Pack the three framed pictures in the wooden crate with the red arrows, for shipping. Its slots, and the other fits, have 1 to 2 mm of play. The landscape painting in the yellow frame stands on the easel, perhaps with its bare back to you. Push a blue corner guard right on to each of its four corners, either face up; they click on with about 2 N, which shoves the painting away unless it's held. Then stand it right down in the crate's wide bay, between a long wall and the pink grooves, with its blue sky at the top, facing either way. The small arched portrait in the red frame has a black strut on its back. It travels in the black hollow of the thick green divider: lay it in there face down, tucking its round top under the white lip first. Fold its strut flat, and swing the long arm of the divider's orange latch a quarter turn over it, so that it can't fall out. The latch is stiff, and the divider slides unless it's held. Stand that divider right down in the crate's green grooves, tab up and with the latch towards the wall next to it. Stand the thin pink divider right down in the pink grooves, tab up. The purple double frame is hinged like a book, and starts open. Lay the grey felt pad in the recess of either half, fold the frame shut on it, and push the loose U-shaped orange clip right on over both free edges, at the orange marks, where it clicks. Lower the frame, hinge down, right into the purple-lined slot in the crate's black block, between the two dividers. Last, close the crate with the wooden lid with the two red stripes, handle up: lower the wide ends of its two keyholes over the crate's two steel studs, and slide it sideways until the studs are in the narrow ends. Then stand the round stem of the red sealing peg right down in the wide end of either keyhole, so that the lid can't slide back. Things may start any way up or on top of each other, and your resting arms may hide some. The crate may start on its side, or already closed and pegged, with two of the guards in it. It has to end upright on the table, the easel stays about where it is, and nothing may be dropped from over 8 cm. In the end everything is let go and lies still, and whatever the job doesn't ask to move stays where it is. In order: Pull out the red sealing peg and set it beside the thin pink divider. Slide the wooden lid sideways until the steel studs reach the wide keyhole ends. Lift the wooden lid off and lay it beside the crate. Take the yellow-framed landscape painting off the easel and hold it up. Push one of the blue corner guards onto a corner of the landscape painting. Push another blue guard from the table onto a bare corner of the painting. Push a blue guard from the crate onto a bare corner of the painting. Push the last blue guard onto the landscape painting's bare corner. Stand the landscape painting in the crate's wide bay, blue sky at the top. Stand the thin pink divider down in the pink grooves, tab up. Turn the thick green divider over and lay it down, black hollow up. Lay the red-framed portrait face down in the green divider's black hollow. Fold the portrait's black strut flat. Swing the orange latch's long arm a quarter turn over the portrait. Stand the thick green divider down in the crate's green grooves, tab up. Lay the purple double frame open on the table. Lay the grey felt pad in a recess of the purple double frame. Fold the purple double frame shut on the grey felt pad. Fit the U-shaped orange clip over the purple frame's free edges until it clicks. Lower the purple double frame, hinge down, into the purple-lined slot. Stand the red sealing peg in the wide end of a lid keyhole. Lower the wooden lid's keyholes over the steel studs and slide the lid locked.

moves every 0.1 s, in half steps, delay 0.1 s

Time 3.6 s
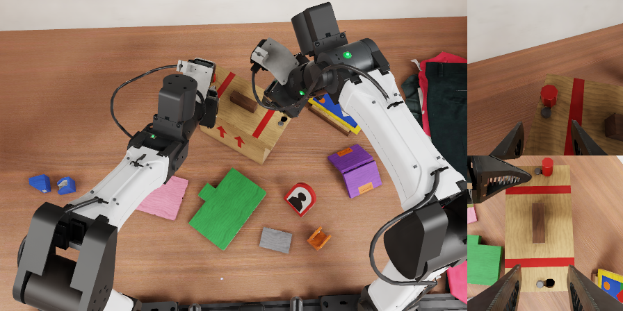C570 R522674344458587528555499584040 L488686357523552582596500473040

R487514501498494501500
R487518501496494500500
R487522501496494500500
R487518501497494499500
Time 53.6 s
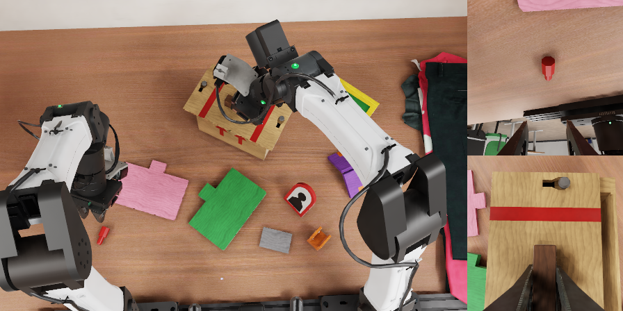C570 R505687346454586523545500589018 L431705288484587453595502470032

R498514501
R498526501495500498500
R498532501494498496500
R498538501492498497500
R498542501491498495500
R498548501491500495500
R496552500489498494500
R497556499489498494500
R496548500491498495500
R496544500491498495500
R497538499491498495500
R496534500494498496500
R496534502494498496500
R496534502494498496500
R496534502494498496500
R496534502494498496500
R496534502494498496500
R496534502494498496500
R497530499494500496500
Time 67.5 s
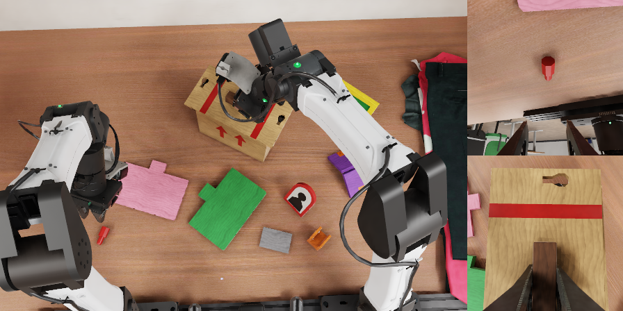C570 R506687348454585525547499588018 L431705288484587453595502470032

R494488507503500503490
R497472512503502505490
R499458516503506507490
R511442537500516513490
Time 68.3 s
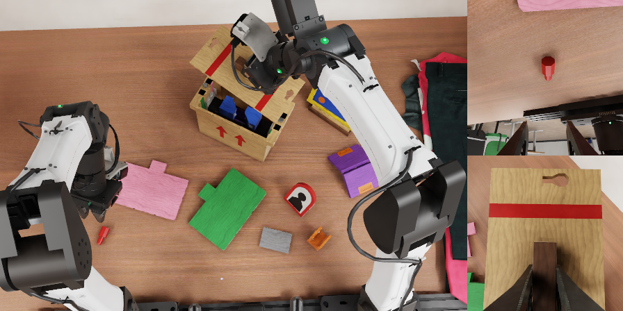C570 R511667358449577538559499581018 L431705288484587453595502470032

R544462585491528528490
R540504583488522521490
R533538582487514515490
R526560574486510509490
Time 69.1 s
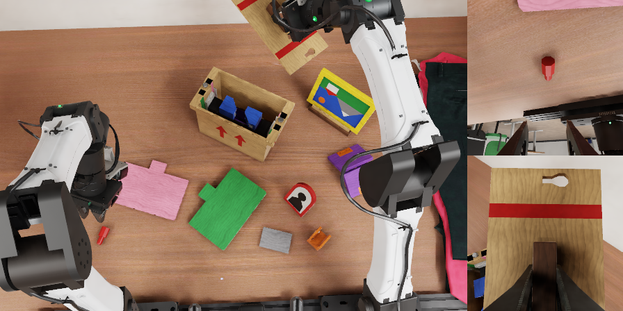C570 R525662382447568550574508567018 L431705288484587453595502470032

R487602524492486488490
R480606518493484485490
R473618517492480484490
R473614513491482486490
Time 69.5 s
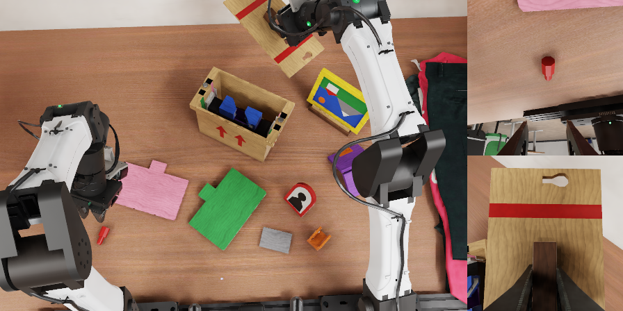C570 R525673386448572546571505571018 L431705288484587453595502470032

R476620509491482485490
R473622504492482482490
R469636499489480481490
R471630494487482482490
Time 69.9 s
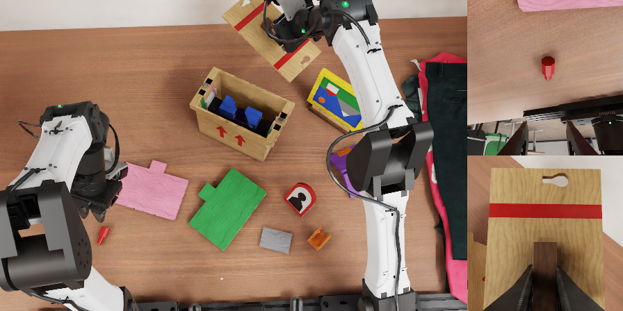C570 R524681388450574544567502574018 L431705288484587453595502470032

R470642487484480481490
R470646483484478481490
R470654479484476479490
R473646475483480482490
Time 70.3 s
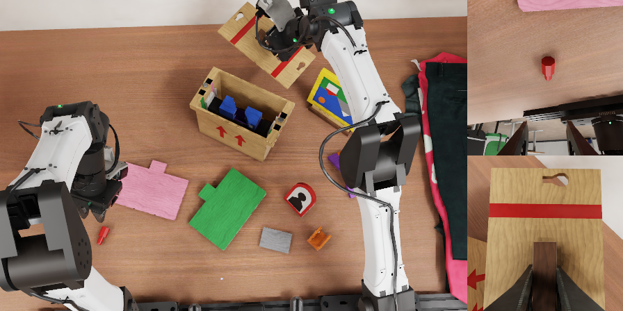C570 R522693388452579539561499579018 L431705288484587453595502470032

R478640473483482482490
R484626470483484483490
R487620471484486485490
R486616469483486488490
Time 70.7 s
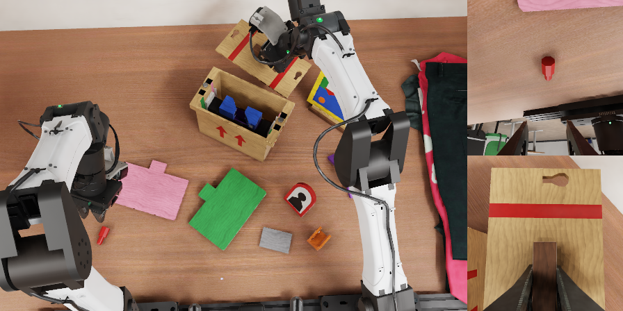C570 R521702387454582535558497582018 L431705288484587453595502470032

R486612469483488488490
R486608469483488488490
R484602470484488490490
R484598470482488491490
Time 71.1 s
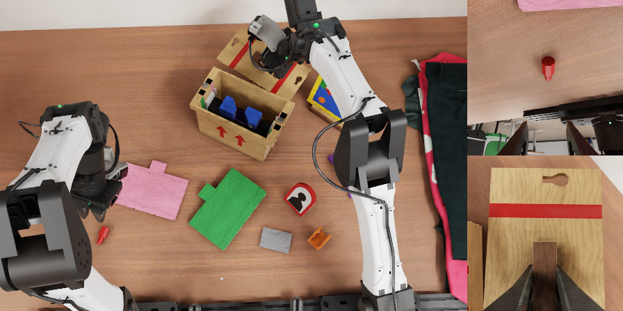C570 R521707386456584533556497583018 L431705288484587453595502470032

R484598470482490491490
R484592470483490492490
R484586474488490492490
R485582476490490493490
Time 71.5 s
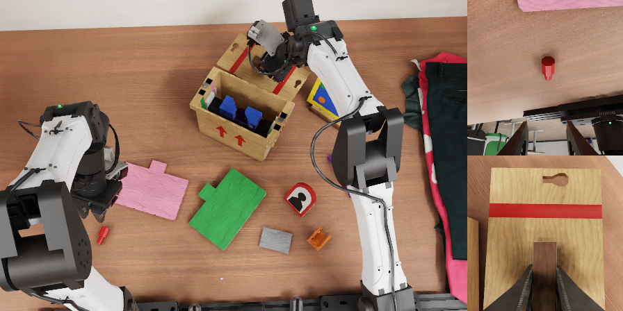C570 R521711386456585531554497584018 L431705288484587453595502470032

R484582474488490492490
R485576472486492493490
R484570474488492492490
R483570473488492492490
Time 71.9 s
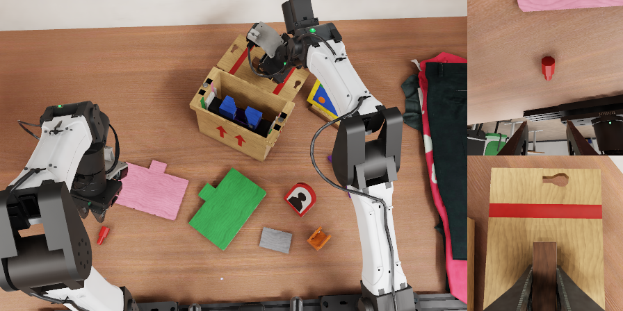C570 R521712386457584531554496584018 L431705288484587453595502470032

R483570473486492493490
R485570472487492495490
R488564475487494495490
R494546483492496497490
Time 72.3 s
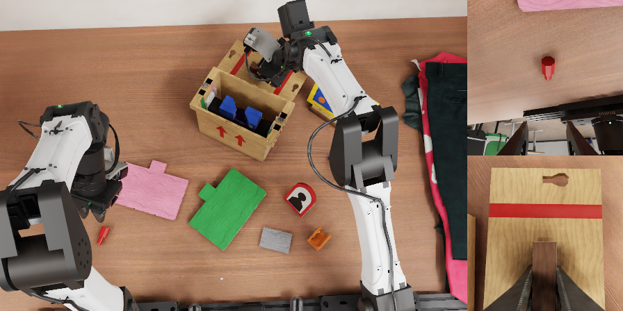C570 R519719383458587527551499586018 L431705288484587453595502470032

R497518495
hold
R502492504
R501494502
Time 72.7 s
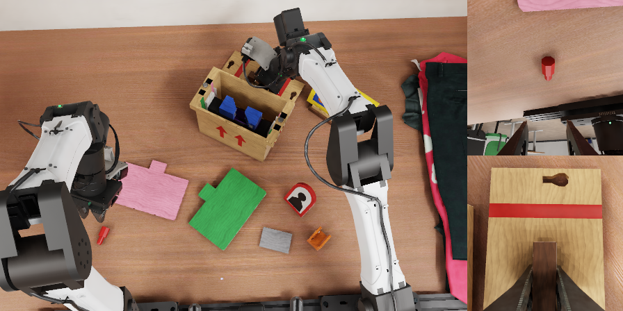C570 R519722382458587525551500586018 L431705288484587453595502470032

R501494502
R501494502
R501492502
R501492502
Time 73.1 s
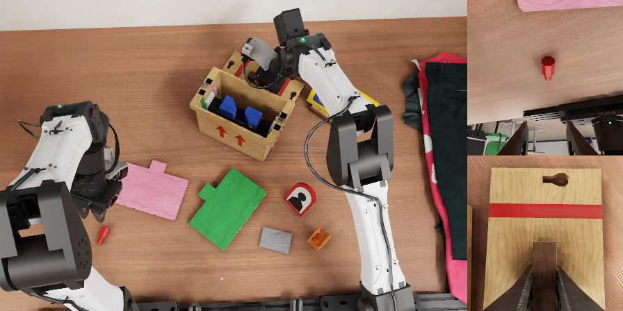C570 R519722382458587525550500586018 L431705288484587453595502470032

R501492502
R501492502
R501492502
R511492506500502500490
R522492510499504503490
R518496509
R513500509
R510506508500502504490
R508512507
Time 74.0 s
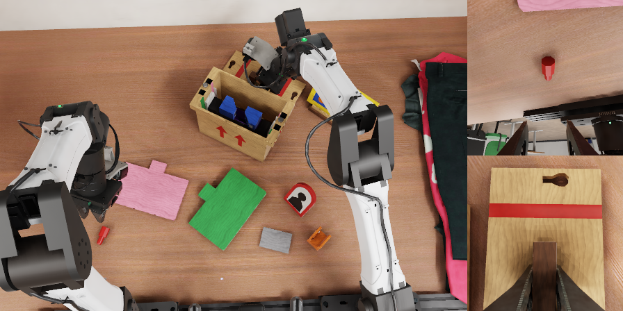C570 R520722382458587525551500586018 L431705288484587453595502470032

R509514505
R510518502495502504490
R511520499495502503490
R512518501495502503490
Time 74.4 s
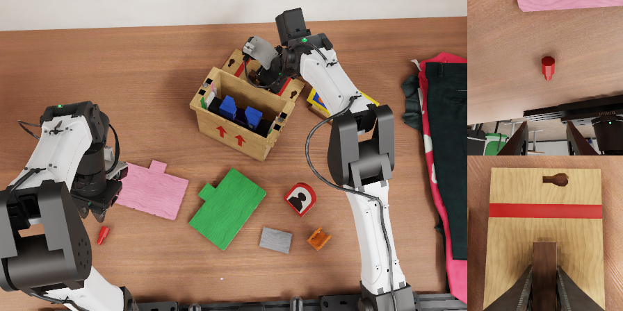C570 R520722383457586526551499586018 L431705288484587453595502470032

R500518496496500502518
R490518492496498502518
R498490505502500504513
R511458519507502506500
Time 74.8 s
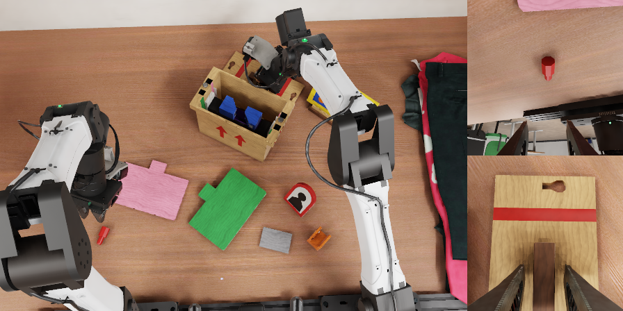C570 R520722383457586526551499586034 L431705288484587453595502470032

R511446519507504506500
R509434515507502506500
R514416511506502504500
R517400508507504506500
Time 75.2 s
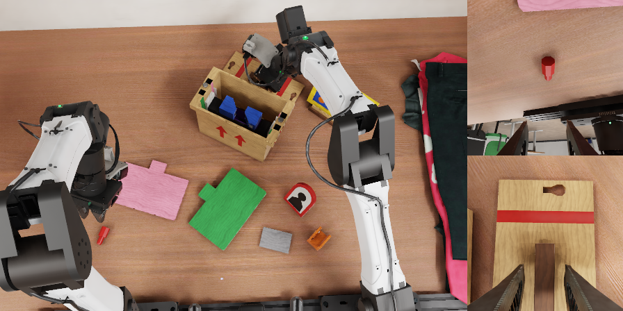C570 R520720383457586525551500586034 L431705288484587453595502470032

R534384497506504508500
R551374481504506509500
R568356475506506513500
R577354467504506514500
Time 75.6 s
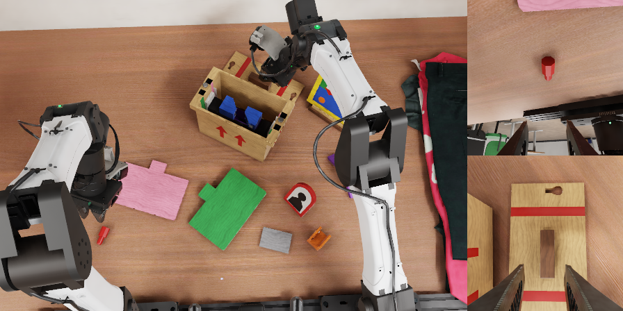C570 R524708380456586524552503585034 L431705288484587453595502470032

R581368460502506514500
R584384457502504514500
R587400451500504515500
R590406447501504517500
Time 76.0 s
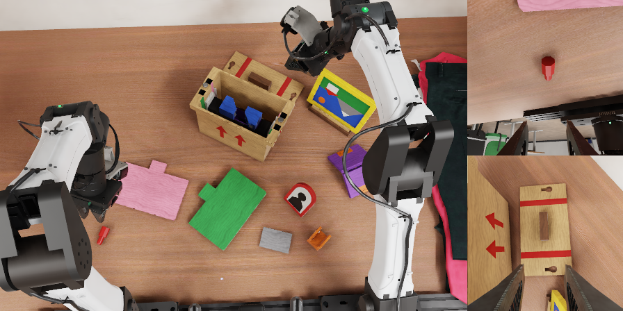C570 R538688374452584527556506582034 L431705288484587453595502470032

R585424450501504517500
R577438453503502516500
R569450455502502514500
R569468453500500515500
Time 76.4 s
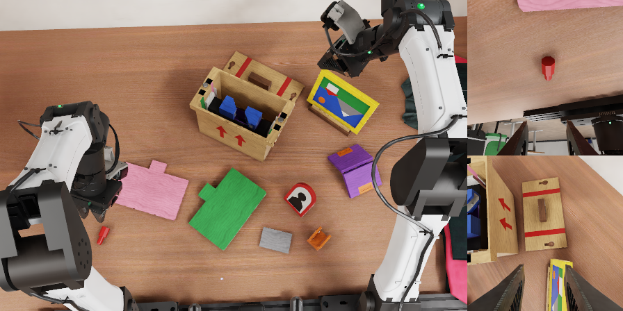C570 R553678368447580528559511580034 L431705288484587453595502470032

R570476452502502514500
R573482453502502514500
R574492455502502514500
R571502458505502515500
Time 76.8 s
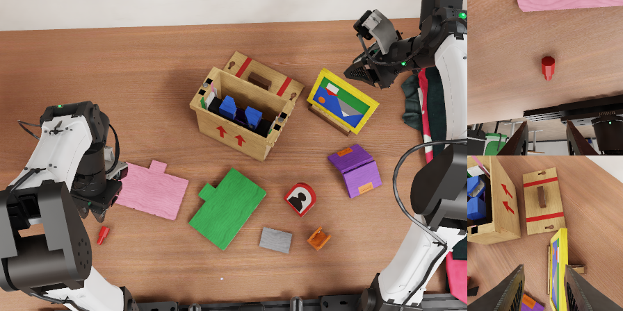C570 R565677361444577529561516577034 L431705288484587453595502470032

R568512457505500515500
R564520462506500513500
R559524466508500512500
R558528469508500512500
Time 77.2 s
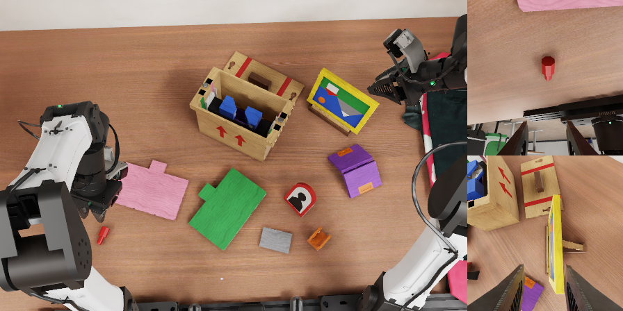C570 R578683354440574529563521575034 L431705288484587453595502470032

R538512478509500509500
R532522483508500507500
R526536486506500508500
R527544483502502510500
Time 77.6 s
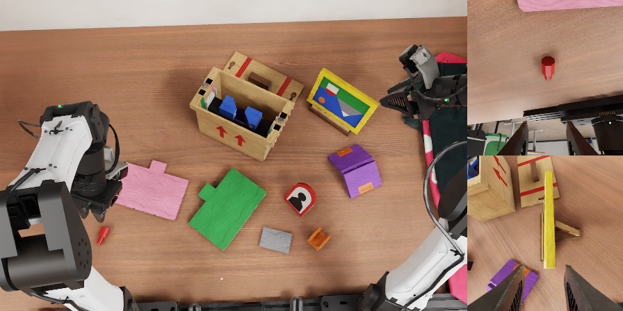C570 R585688351438572531563522575034 L431705288484587453595502470032

R528542485500502509500
R521536488500502509500
R506538495497500508500
R497540497495498509500
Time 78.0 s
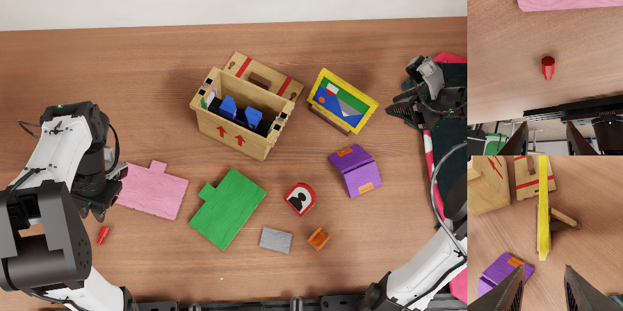C570 R589693349437570533563521575034 L431705288484587453595502470032

R490540498493498510500
R488538499493498508500
R486536498493498508500
R486534498494498507500
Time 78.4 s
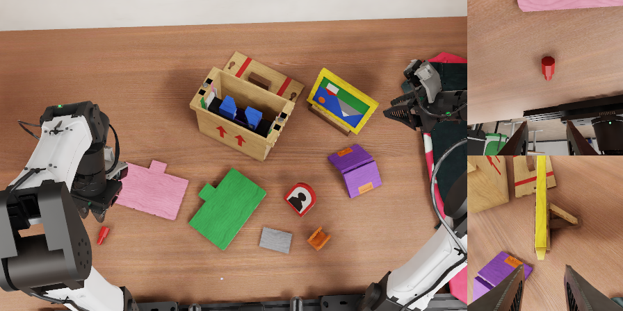C570 R589696349436570533563522575034 L431705288484587453595502470032

R483536497493498508500
R481534498493498508500
R484530499493498508500
R486524498493498508500
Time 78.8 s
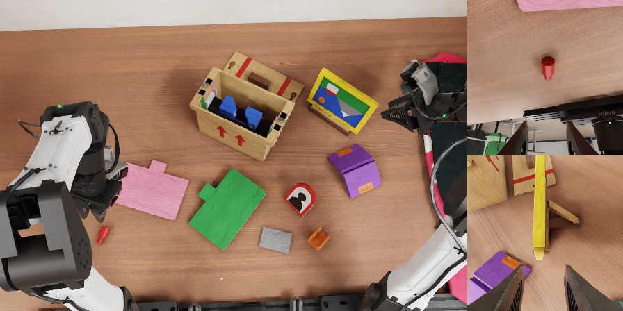C570 R588698349436570532562522575034 L431705288484587453595502470032

R488522497493498508500
R488520497493500508500
R488518499493500508500
R488518497494500507500
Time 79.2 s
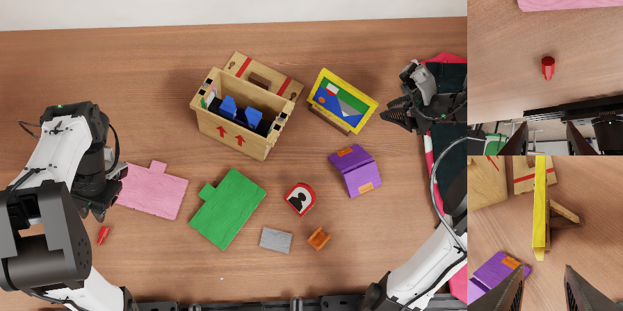C570 R588699349436570532562523575034 L431705288484587453595502470032

R490516498494500507500
R495508498495500504500
hold
hold
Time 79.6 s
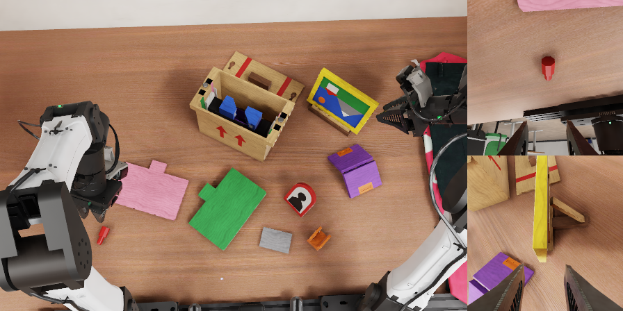C570 R587701349434569530561526575034 L431705288484587453595502470032

R501496502
R501496502
R501496502
R501496502
R501496502
R501496502
R501496502
R501496502
R495502503
R487508506
R478518506
R474526505
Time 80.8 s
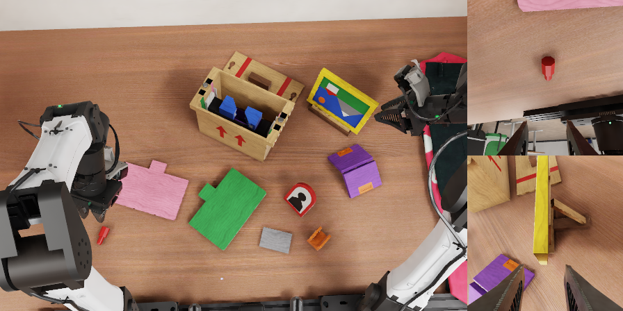C570 R585702350434569531561525575034 L431705288484587453595502470032

R478526495
R481524493495502503500
R485524496
R487522495
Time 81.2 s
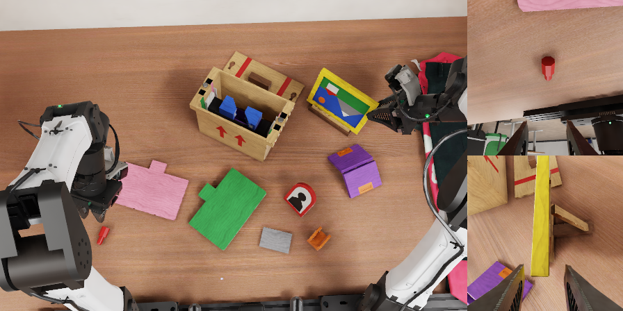C570 R582704351434569530561525575034 L431705288484587453595502470032

R486524493
R486526493
R486526493
R488524492
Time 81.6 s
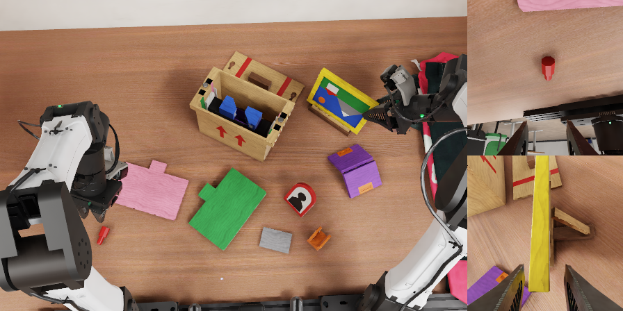C570 R580706352434569531561525575034 L431705288484587453595502470032

R490524492
R490526493
R493524490
R495522489495500503500
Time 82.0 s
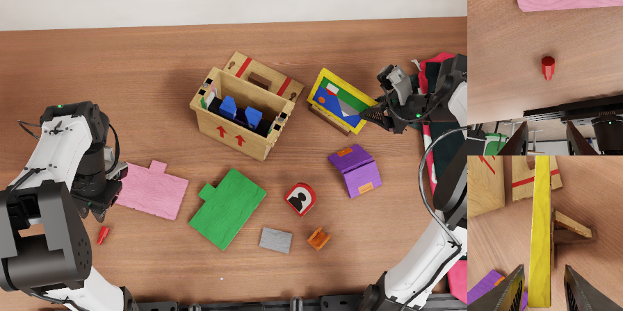C570 R579706353434568531561525575034 L431705288484587453595502470032

R497520488
R498520490
R498518490
R498518490
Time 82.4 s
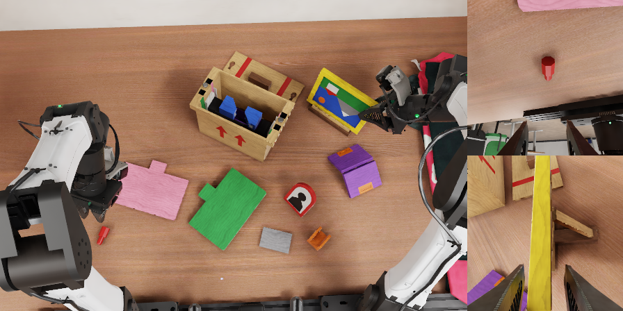C570 R579707353434568530561526575034 L431705288484587453595502470032

R498514492
R500508496
hold
hold
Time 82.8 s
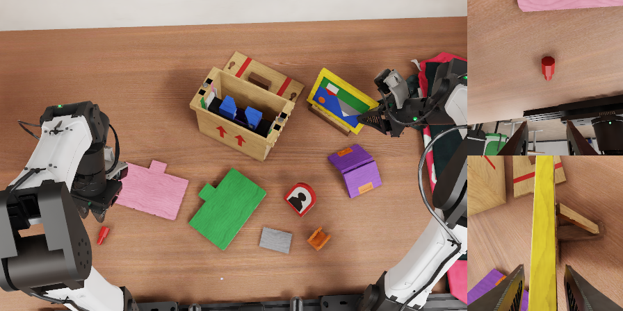C570 R578709352433569529561527575034 L431705288484587453595502470032

hold
R500500500500500500466 L494508507497510499515
R500500500500500500466 L487516515494520501515
R500500500500500500489 L479518527492534502507
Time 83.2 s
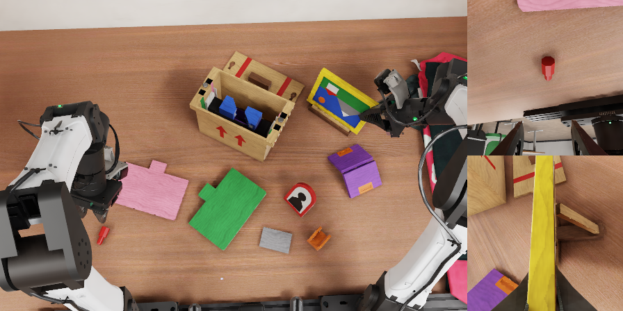C570 R578709352433568529561527575012 L431705288483587453595501469043

R502500499500500500490 L474516539493544503500
R515480509507502497490 L469506547498550505500
R525458517513504494490 L464500552499554507500
R523444516513504494490 L464496552499556507500
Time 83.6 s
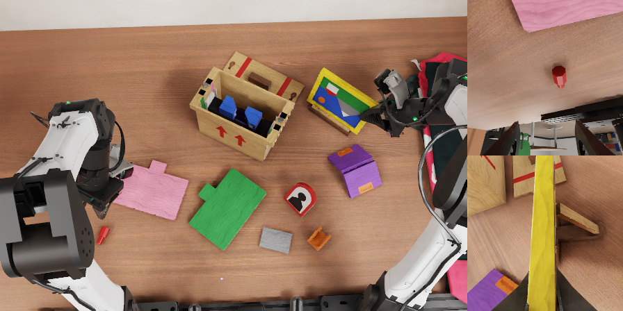C570 R578709352433568529561527575012 L429707293475586455587500451046

R523430516513502494490 L464496552497556508500
R515418500511502495490 L466502540493556508500
R508412483511502495490 L467508529487558506500
R499410459516502492490 L468508526485554507500
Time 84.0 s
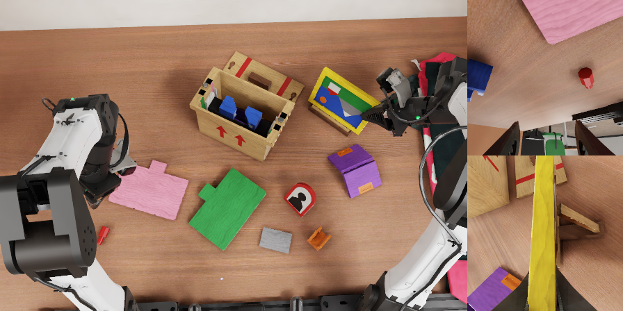C570 R579706350433569528561530574012 L425708300463586464572503431046

R494416439521500493490 L472508520485550507500
R493428433519500493490 L474510516485542507500
R491442434519500493490 L475512512485538505500
R487450429521500493490 L470512512485536507500
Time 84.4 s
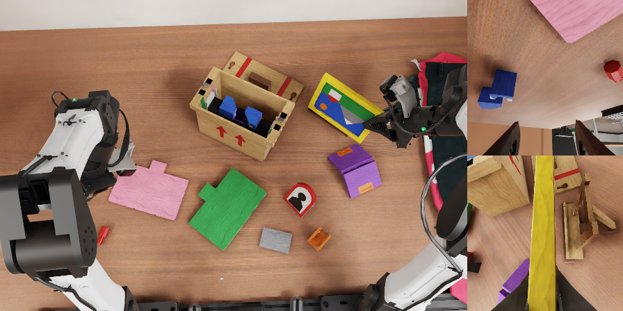C570 R576698340434569530562527574012 L421708304454584472555502417046

R483450424521498493490 L468514508485534505500
R489454448519498493490 L474512501485526505500
R488456450521498493490 L474514501485526505500
R482462442519500493490 L469520505487528506500
